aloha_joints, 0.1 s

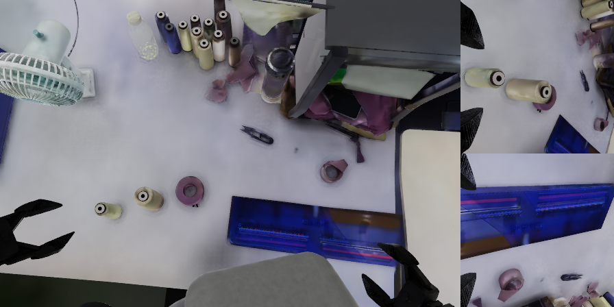R joints 76 -25 -41 -127 18 -33 36, 163 -315 104, 56 48 -68, 82 -19 54, 92. L joints 53 26 62 -121 18 10 -87, 195 430 182, 44 -63 -64, -82 -57 0, 69. Camera 182 38 980, 25 2 -97, 8 -100 0
[0.919, 0.452, 1.080, -2.108, 0.310, 0.172, -1.516, 0.75, 1.329, -0.433, -0.715, -2.223, 0.308, -0.582, 0.629, 1.00]

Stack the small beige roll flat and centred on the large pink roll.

[0.919, 0.452, 1.080, -2.108, 0.310, 0.172, -1.516, 0.76, 1.332, -0.436, -0.715, -2.222, 0.306, -0.580, 0.632, 1.00]
